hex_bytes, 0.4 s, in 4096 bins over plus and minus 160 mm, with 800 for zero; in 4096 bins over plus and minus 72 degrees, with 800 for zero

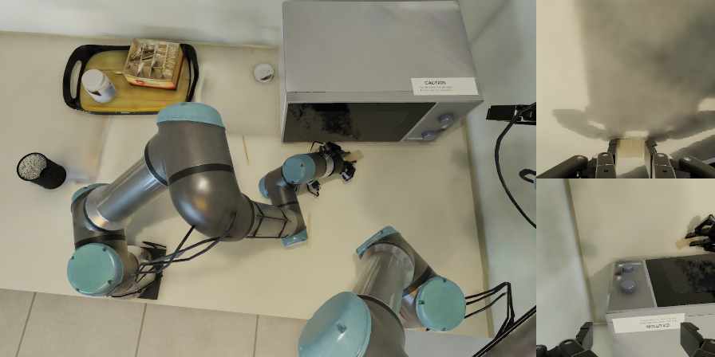R 504 584 322, 4 88 48, -100 0 9, 88. L 284 998 388, 65 67 36, -49 0 87, 32. Camera 1012, 1 95 30, 100 -1 0

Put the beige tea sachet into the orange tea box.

8008008008008008000007A97D356D7FB8117E9D54
